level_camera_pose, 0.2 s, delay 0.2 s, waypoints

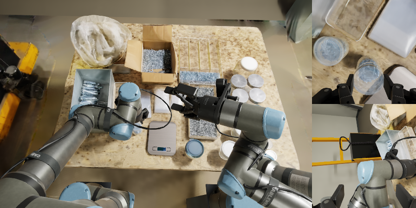R 46 573 312, -84 33 43, 29 95 -15, 88. L -88 915 349, 0 100 0, 83 0 56, 54. Camera 1003, 1 89 45, 100 -1 0
R511643328416533543529595485088 L478729337500600500583500556054

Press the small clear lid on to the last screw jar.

R512643328416532543529595485088 L478731337500600500583500556014
